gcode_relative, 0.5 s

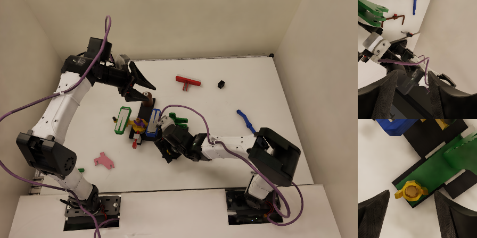R 212 5 55, 48 46 -74, 66 -75 -3, 67. L 306 67 322, 15 -79 -60, 32 -53 78, 46. Camera -169 -24 945, 51 -1 -86, -4 -100 -1

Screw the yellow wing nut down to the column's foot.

T1 G91 G1 X-0.5 Y-0.5 Z-11.6 A0.0 B0.3 C3.2 S67.6
T2 G91 G1 X0.0 Y0.0 Z0.0 A0.0 B0.0 C0.0 S46.2
